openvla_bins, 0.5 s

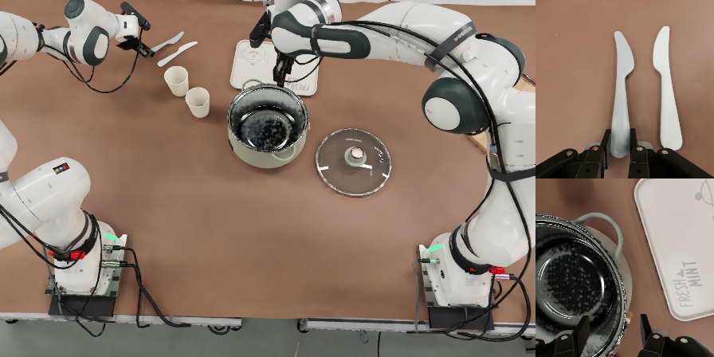R 50 -304 1232, -5 49 87, 41 -79 46, 56. L -427 -456 1467, 33 6 94, 70 66 -28, 22. Camera 1180, 2 -41 -91

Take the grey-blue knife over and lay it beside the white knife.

128 128 128 128 128 128 159 128 128 128 128 128 128 1
